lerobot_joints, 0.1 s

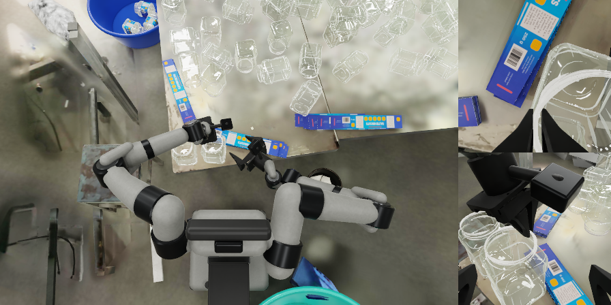R joints -22 80 -69 -140 33 -13 11, 335 -40 260, 64 73 -26, 75 -66 -2, 89. L joints -53 46 -68 -117 21 59 -27, 417 76 182, 21 -20 -96, -96 -22 -16, 6. Camera -33 -3 1320, 31 0 -95, 0 -100 0
{"right_j1.pos": -22.3, "right_j2.pos": 79.8, "right_j3.pos": -69.3, "right_j4.pos": -139.9, "right_j5.pos": 33.4, "right_j6.pos": -12.6, "right_j7.pos": 11.4, "right_grip.pos": 99, "left_j1.pos": -52.7, "left_j2.pos": 45.8, "left_j3.pos": -68.1, "left_j4.pos": -117.1, "left_j5.pos": 21.4, "left_j6.pos": 59.5, "left_j7.pos": -26.6, "left_grip.pos": 7}

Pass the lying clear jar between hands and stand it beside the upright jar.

{"right_j1.pos": -22.5, "right_j2.pos": 83.0, "right_j3.pos": -69.8, "right_j4.pos": -140.8, "right_j5.pos": 33.0, "right_j6.pos": -14.6, "right_j7.pos": 10.8, "right_grip.pos": 99, "left_j1.pos": -50.7, "left_j2.pos": 46.6, "left_j3.pos": -68.8, "left_j4.pos": -117.0, "left_j5.pos": 20.5, "left_j6.pos": 57.8, "left_j7.pos": -24.9, "left_grip.pos": 0}
